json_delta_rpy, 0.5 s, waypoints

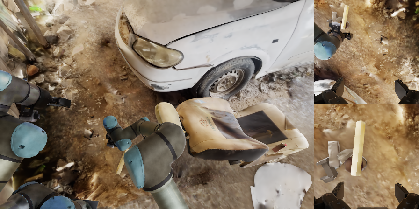R 453 241 98, 9 5 -99, 16 99 6, 87. L 372 395 605, 47 2 -88, 0 100 2, 88. Camera -51 -57 1171, 63 4 -78, 7 -100 0

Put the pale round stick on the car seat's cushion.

{"right": {"position": {"x": -74.2, "y": -11.9, "z": -129.4}, "rotation": {"roll": -3.5, "pitch": 2.3, "yaw": -5.3}}}
